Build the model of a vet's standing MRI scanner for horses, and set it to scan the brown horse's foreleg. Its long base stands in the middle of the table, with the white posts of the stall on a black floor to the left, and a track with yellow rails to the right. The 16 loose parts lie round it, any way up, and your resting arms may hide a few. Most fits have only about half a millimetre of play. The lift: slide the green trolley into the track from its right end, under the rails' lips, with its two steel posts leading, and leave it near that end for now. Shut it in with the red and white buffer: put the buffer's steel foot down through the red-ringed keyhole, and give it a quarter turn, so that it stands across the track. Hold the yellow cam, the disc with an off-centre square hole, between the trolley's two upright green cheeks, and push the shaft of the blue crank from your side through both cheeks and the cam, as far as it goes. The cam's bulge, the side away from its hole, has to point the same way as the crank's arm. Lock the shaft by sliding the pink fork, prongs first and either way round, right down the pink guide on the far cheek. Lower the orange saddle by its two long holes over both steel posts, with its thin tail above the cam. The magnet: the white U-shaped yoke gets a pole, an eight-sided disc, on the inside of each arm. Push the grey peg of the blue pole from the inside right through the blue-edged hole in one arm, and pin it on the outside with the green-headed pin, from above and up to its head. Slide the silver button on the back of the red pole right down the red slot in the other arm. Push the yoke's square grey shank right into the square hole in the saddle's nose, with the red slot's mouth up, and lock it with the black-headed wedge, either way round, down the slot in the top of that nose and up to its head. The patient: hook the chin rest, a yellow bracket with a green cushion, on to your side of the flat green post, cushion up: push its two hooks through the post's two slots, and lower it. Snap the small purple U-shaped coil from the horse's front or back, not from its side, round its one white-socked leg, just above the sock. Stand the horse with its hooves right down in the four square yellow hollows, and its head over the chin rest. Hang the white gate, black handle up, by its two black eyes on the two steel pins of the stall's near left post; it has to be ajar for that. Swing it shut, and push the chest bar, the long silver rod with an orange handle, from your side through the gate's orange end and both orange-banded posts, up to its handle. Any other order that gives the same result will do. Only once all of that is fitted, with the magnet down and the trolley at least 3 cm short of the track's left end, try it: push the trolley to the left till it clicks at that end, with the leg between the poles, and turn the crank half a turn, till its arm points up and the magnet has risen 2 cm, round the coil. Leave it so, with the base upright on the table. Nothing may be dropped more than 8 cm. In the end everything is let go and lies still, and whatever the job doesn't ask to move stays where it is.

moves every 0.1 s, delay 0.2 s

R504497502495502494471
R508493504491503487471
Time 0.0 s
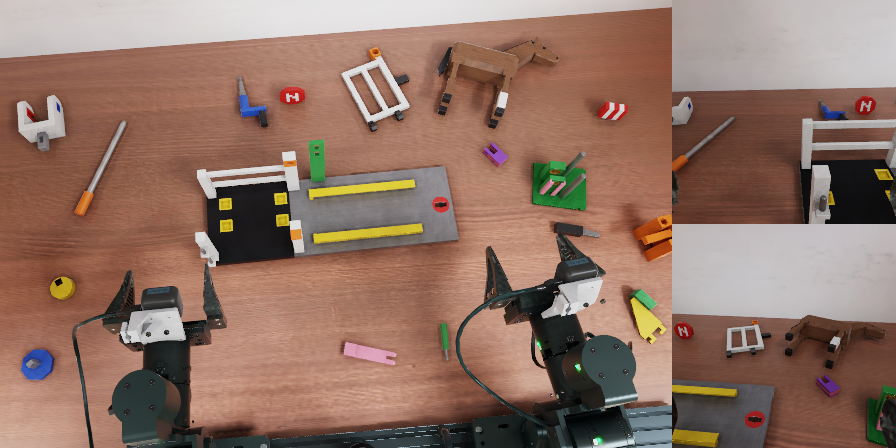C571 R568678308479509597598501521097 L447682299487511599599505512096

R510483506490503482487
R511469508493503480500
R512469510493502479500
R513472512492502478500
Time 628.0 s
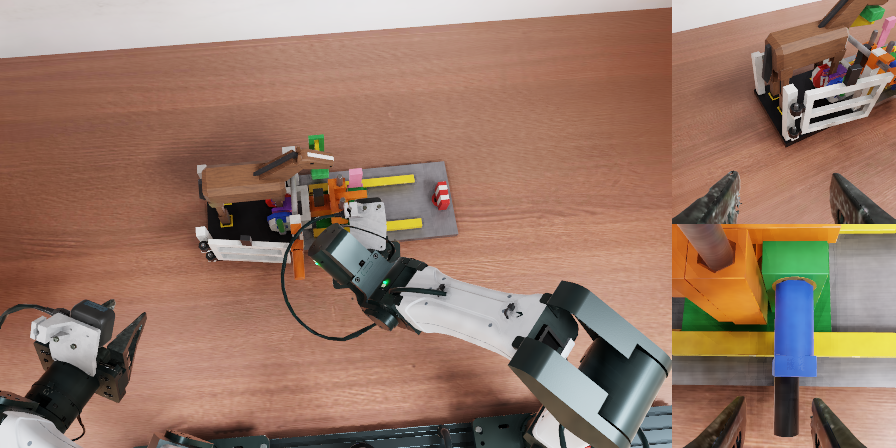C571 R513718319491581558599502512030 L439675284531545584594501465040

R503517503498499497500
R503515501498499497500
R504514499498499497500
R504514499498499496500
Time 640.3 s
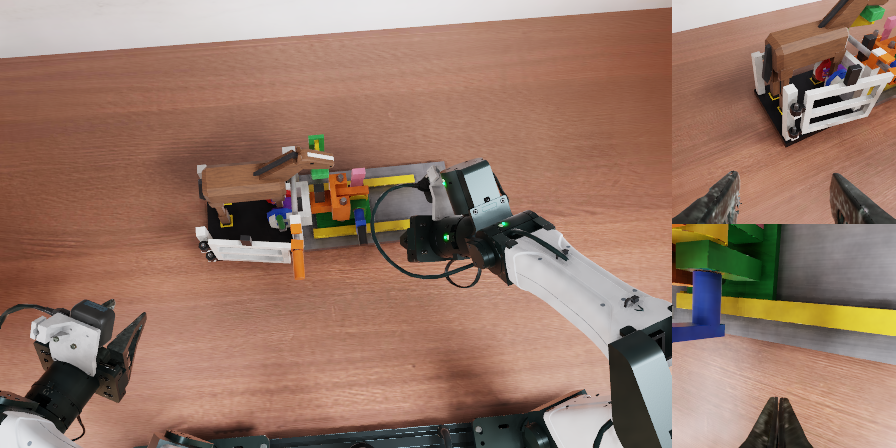C571 R530712320450584520587547518000 L439675284531545584594501465040

R483507526495496511500
R487505520496496509500
R490505518497497508500
R491505517497497508500
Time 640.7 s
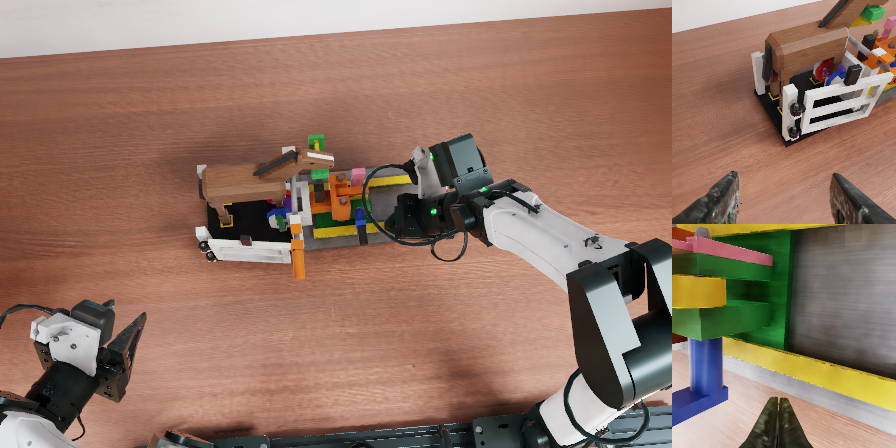C571 R525716327444582512582554515000 L439675284531545584594501465040

R493504514498497507500
R494506513498498507500
R494505513498498507500
R494505515498498506500
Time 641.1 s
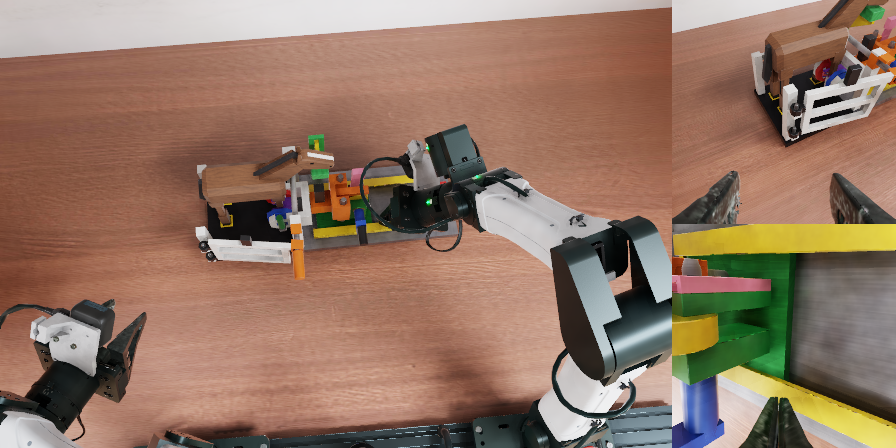C571 R523719330441580508580558514000 L439675284531545584594501465040

R495503513499498506500
R495502512499498506500
R496504512499498506500
R496506513498498506500
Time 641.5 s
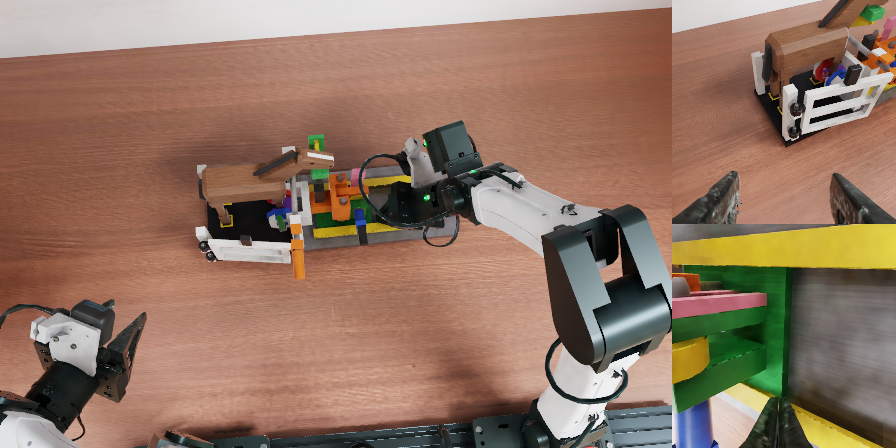C571 R522721331439579506579560513000 L439675284531545584594501465040

R496506512498498506500
R496503510499498505500
R497501508500498505500
R498500508500498504500
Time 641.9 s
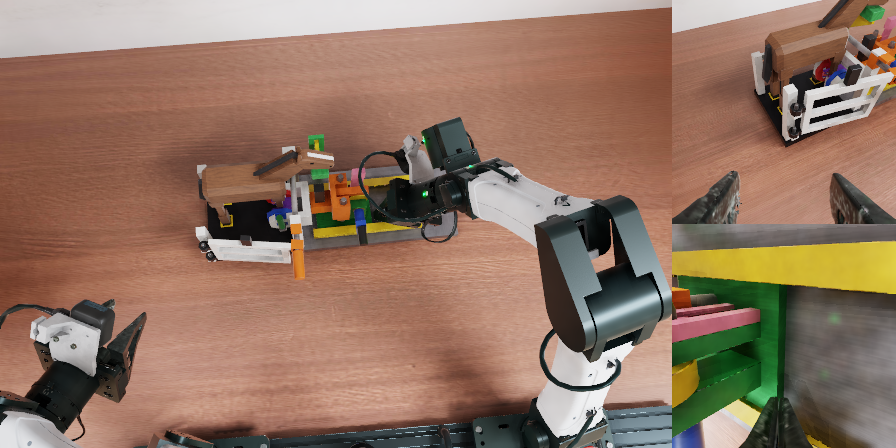C571 R521722333438578505578561512000 L439675284531545584594501465040

R498500508500498504500
R498500508500499504500
R498501507500499504500
R499501504500499503500
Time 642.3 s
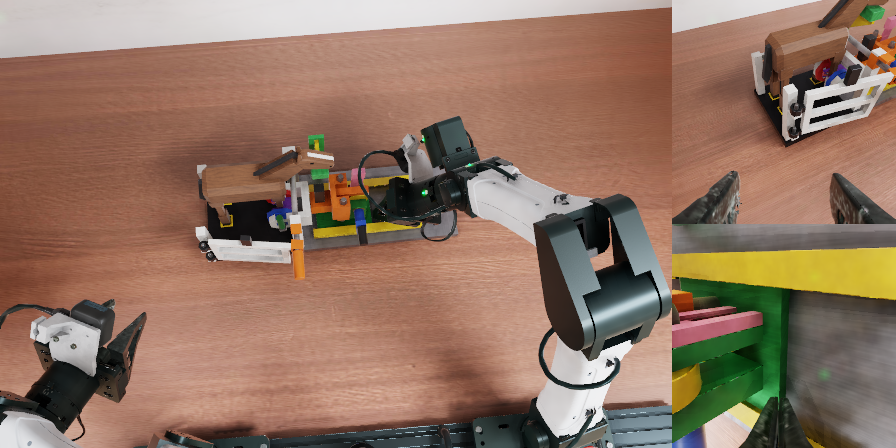C571 R521722334437578504578562512000 L439675284531545584594501465040

R499500504
R498498503
R499499502
hold
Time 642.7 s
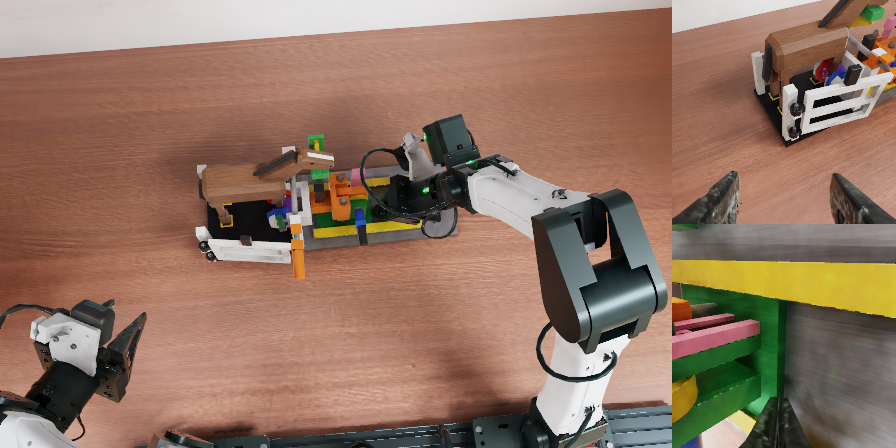C571 R521723335435576503576564512000 L439675284531545584594501465040

hold
hold
hold
R494500499500499501500
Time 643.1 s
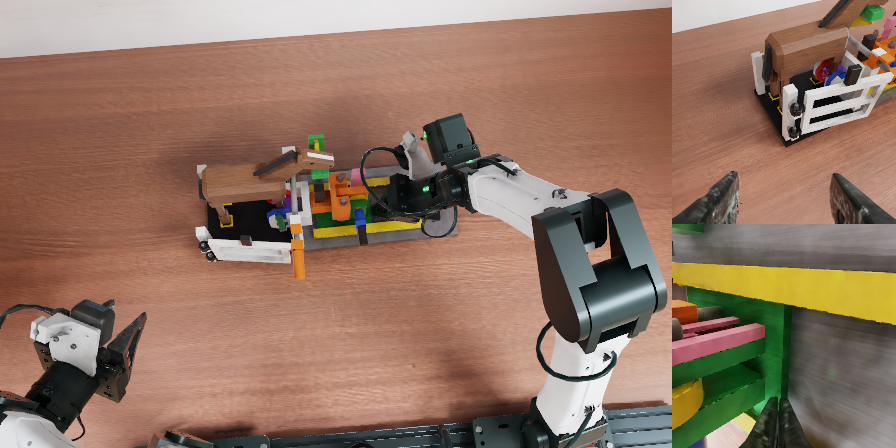C571 R520722335435576503575564513000 L439675284531545584594501465040

R488499498
R485498497
R486497496499499502500
R486497495499498502500
R488498495
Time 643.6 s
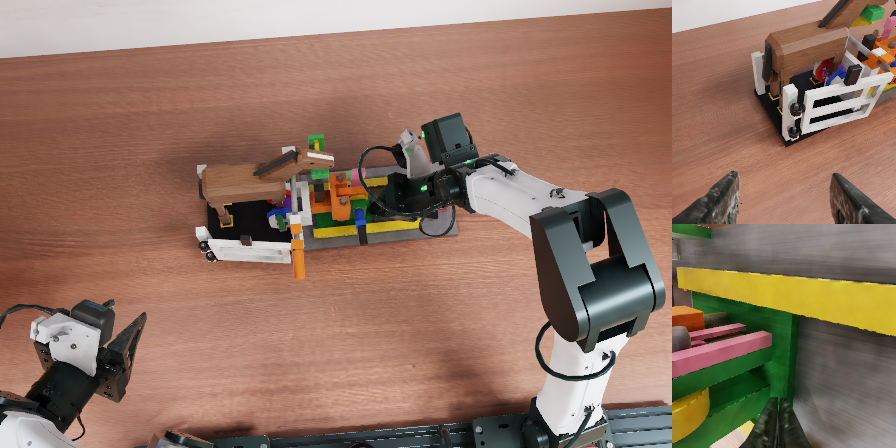C571 R519722336434575504575565514000 L439675284531545584594501465040

R487498496
R489499496
R491499496
R491499496
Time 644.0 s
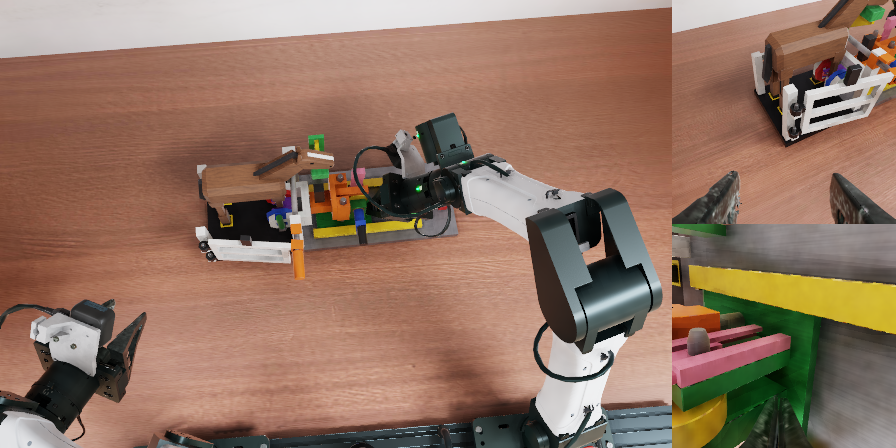C571 R517722335433574504574566515000 L439675284531545584594501465040

R491499496
R493500496499500500500
R495501497499500499500
R498502497499501498500
R500503498
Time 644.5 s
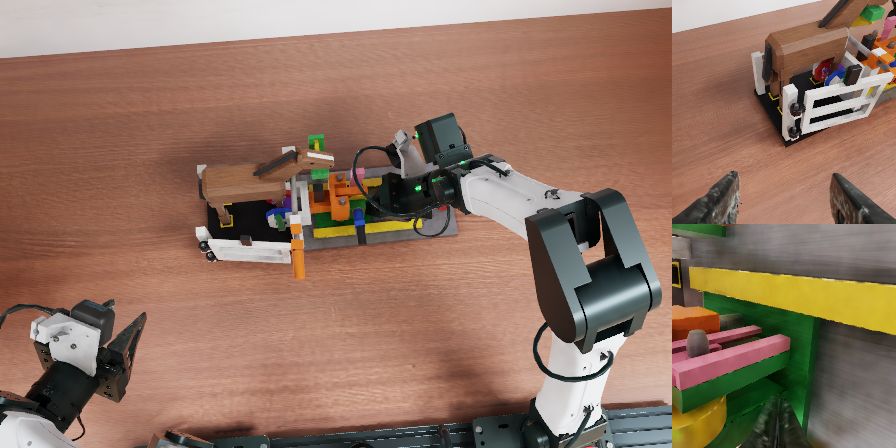C571 R517722335433574504574566514000 L439675284531545584594501465040

R500503498
R500503498
R500503498
R500503498
R500503498
R500502498
R500502498
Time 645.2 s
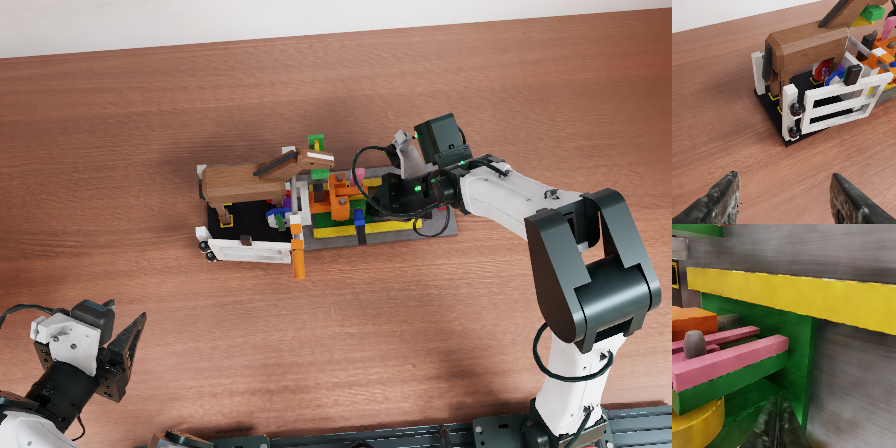C571 R517722335434575504574565514000 L439675284531545584594501465040

R500501498
R500501498
R500501498
R500501498
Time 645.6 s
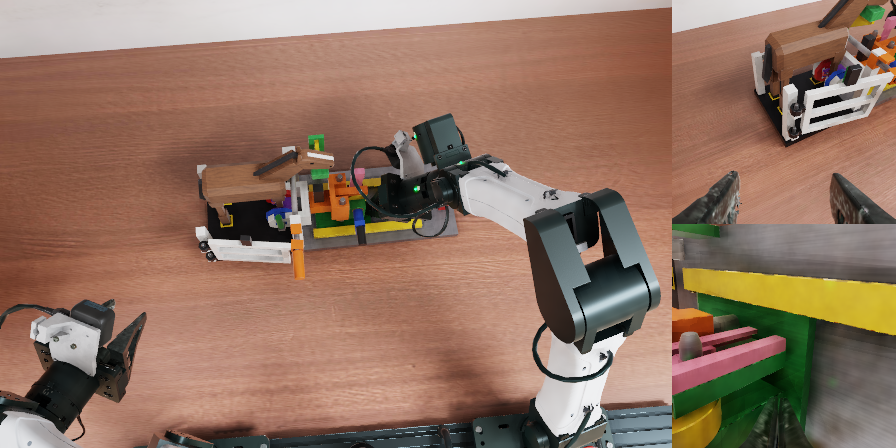C571 R517722335434575504575565514000 L439675284531545584594501465040

R500501498
R500501498
R500501498
R500501498
R500501498
R509491499
R518482499
R524475502502500501500
R526467509507500502500
R532464510511499503500
R536463509514498504500
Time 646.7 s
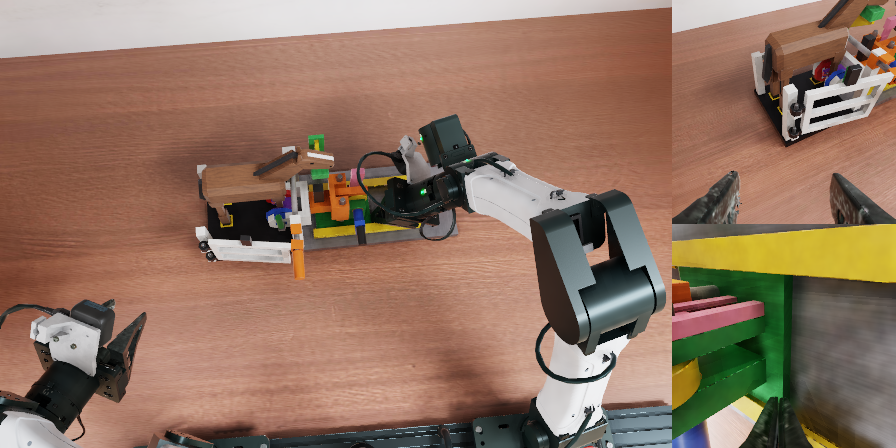C571 R521722332436577499577563509000 L439675284531545584594501465040

R541465504514497504540
R543468499514496503540
R543470497514495503540
R529475498512495503521
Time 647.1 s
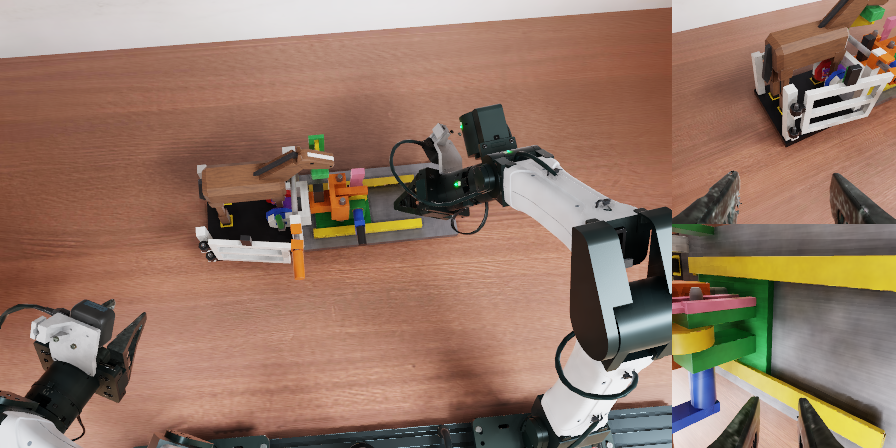C571 R532714334435576506575564514028 L439675284531545584594501465040

R528475496514495502511
R532474492514496502500
R539471490515496502500
R530475495513497502500
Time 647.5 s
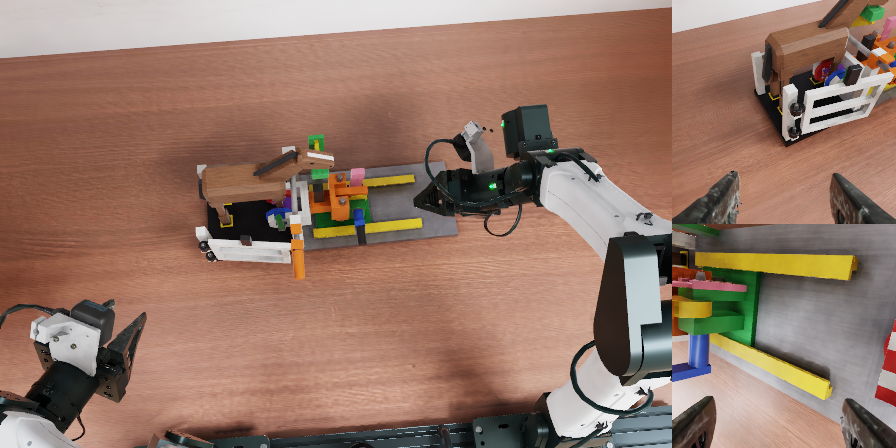C571 R542709333433574510574564521059 L439675284531545584594501465040

R528476492515496502500
R530476486515496502500
R537472483517497501500
R526476490515497501500
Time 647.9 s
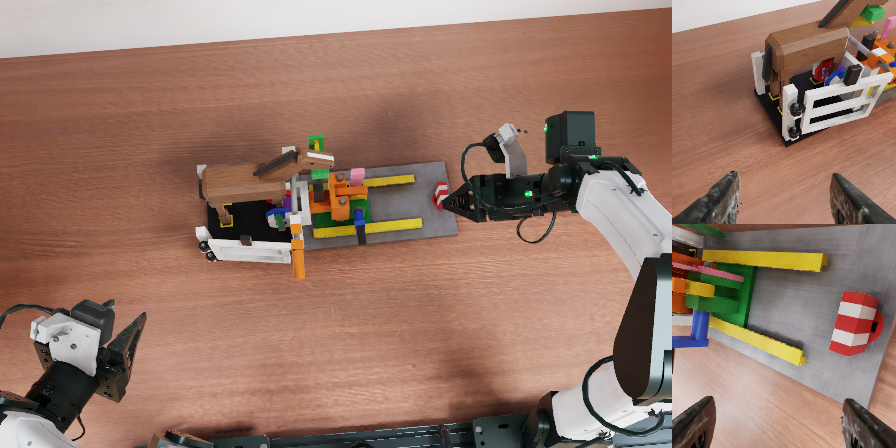C571 R552703331432572516573563528059 L439675284531545584594501465040

R524477488516496500500
R527477482516496500500
R534474478519497500500
R524478486517497499500
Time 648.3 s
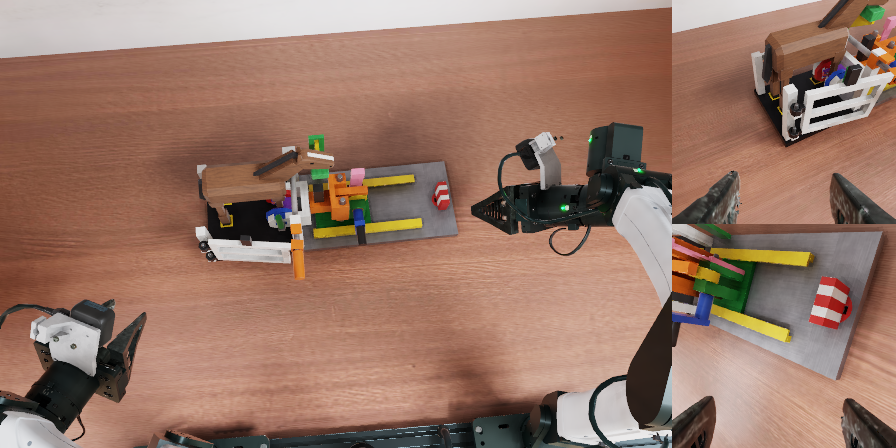C571 R563697326431569523572560535059 L439675284531545584594501465040

R521478484519497498500
R523478477519498498500
R527476474521499498500
R526474473524498495500
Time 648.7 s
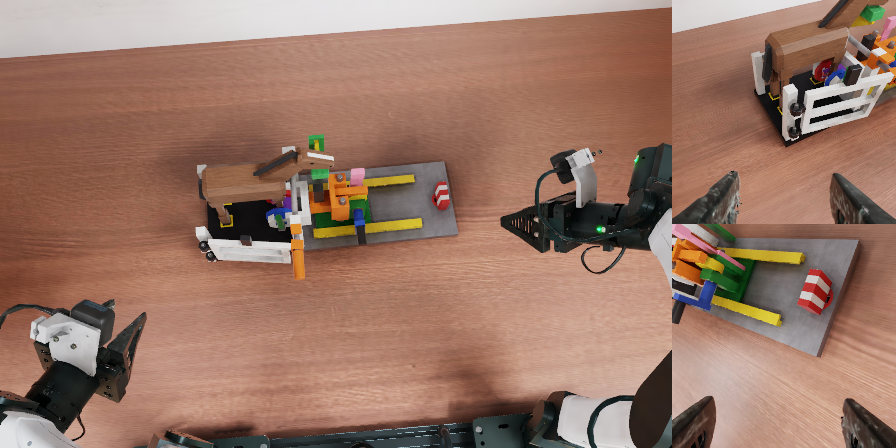C571 R571693322432566532573554543059 L439675284531545584594501465040

R524475472526498494500
R518478477523498494500
R515479477524498492500
R513480476524499491500
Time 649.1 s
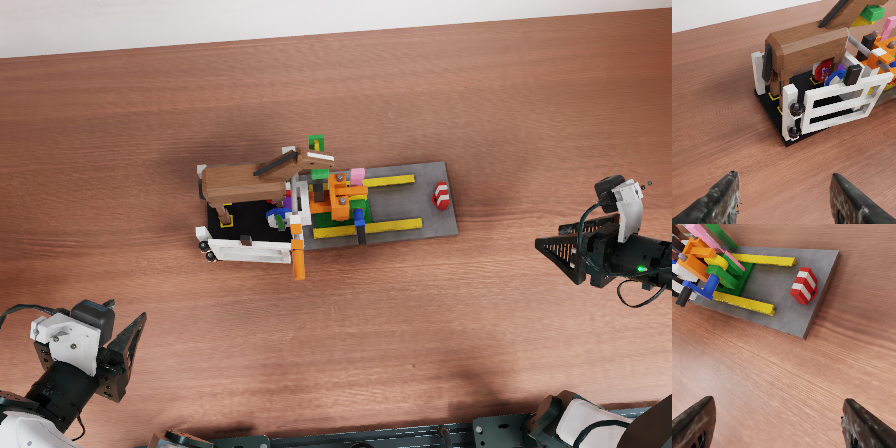C571 R580686313435561545575544549059 L439675284531545584594501465040

R510482481522500491500
R507483484521500490500
R505485484519501491500
R505486485517501492500
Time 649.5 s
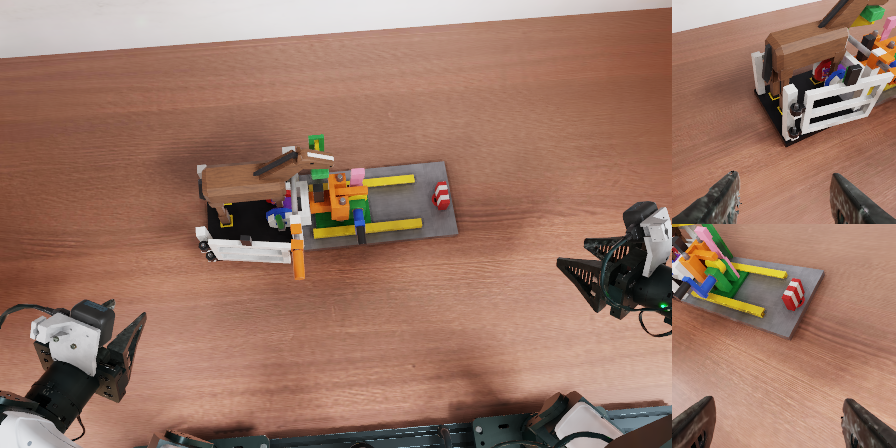C571 R585681306440556556578529555059 L439675284531545584594501465040

R504488489515501493500
R503490491514501493500
R502491491513502493500
R502491491512502493500
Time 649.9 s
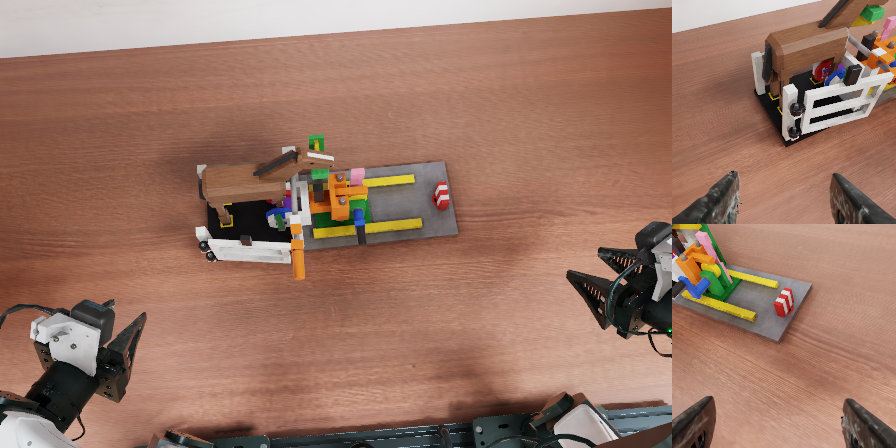C571 R587678301444552564581517556060 L439675284531545584594501465040

R501491492511502494500
R501491492511502494500
R501492493510502494500
R501494495509502495500
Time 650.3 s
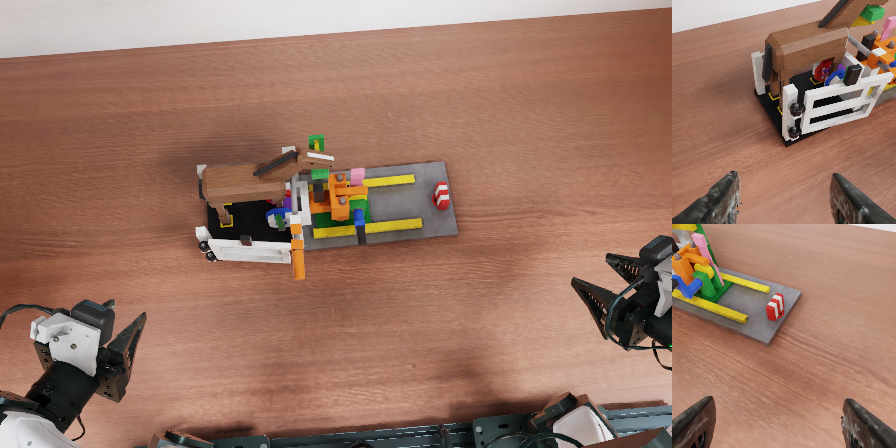C571 R588676298448550570583508556060 L439675284531545584594501465040

R500495497507501497500
R499496498505501499500
R500497499504501499500
R500497499503502500500
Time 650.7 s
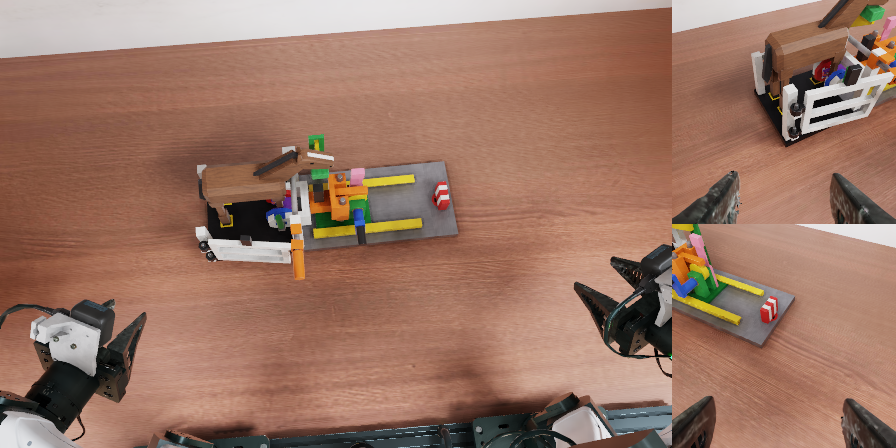C571 R588675297451548573583502556060 L439675284531545584594501465040

R500497499503502500500
R499497499
R499498500
hold
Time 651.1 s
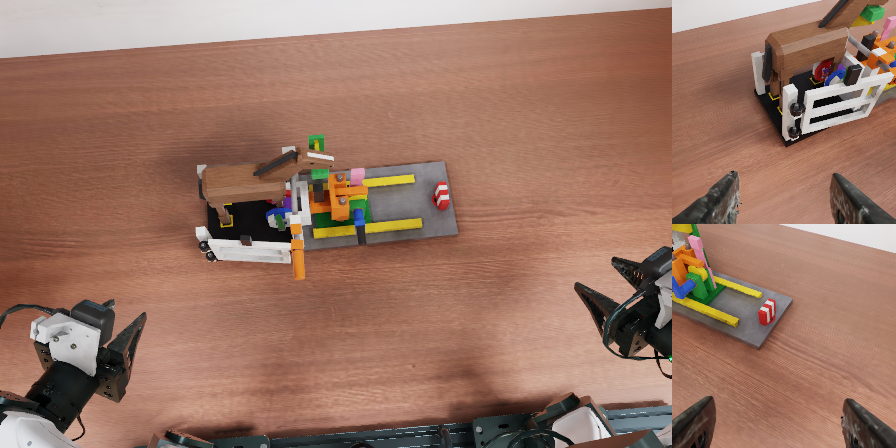C571 R588675297451547574584500555060 L439675284531545584594501465040

hold
hold
hold
L510509500494505500500
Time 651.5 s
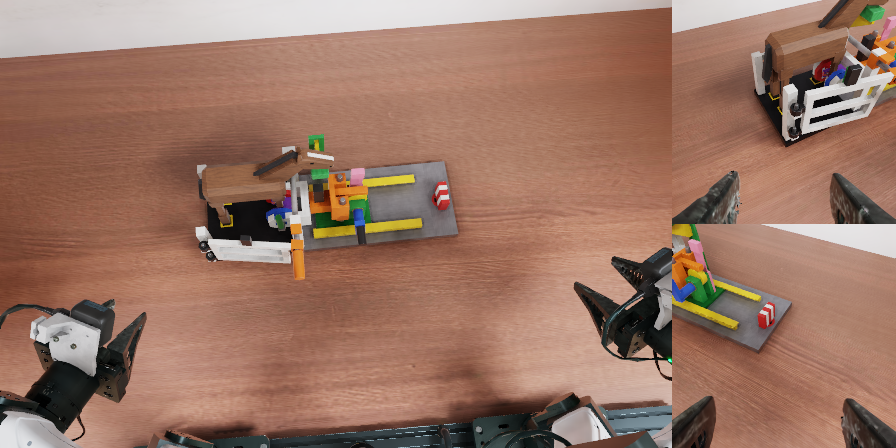C571 R588674297452545575584499555060 L439675284531545584594501465040

L520518500488510501500
L526526497482512502460
L527531493479510502460
L525534489476508503486
L522536486475507504500
